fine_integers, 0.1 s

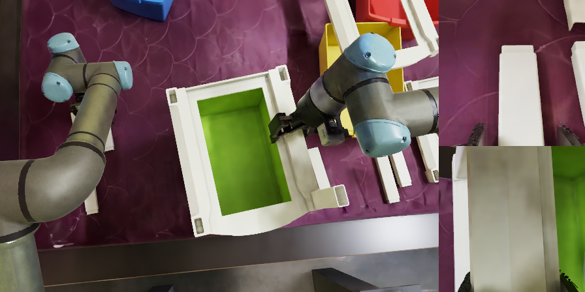R 472 -98 375, -22 35 -91, -4 93 36, 67. L 657 431 24, -49 -6 -87, -12 99 0, 61. Camera 299 76 1229, 19 -2 -98, -10 -99 0
47210,-9798,37465,1126,-28760,-5364,6666,65672,43096,2394,1575,-26161,460,6143

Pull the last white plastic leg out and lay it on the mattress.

47220,-9798,37465,1133,-28766,-5369,4005,65657,43104,2656,1580,-26078,429,6559
